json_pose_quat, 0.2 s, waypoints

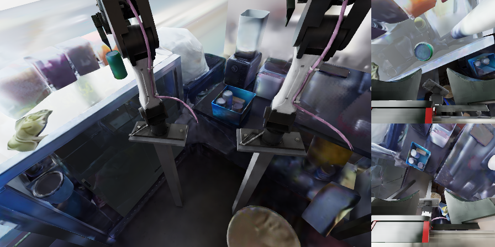R 274 -259 586, 49 -2 -87, -1 -100 1, 70. L 234 396 527, 40 33 -85, 61 -79 -2, 71. Camera -423 -3 818, 65 16 -74, 16 -98 -7
{"right": {"position": [0.274, -0.259, 0.586], "rotation": [0.006, 0.968, -0.006, 0.252], "gripper": 0.070}, "left": {"position": [0.234, 0.396, 0.527], "rotation": [0.098, -0.913, -0.305, -0.254], "gripper": 0.071}}

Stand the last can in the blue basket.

{"left": {"position": [0.234, 0.419, 0.528], "rotation": [0.100, -0.906, -0.331, -0.244], "gripper": 0.070}}
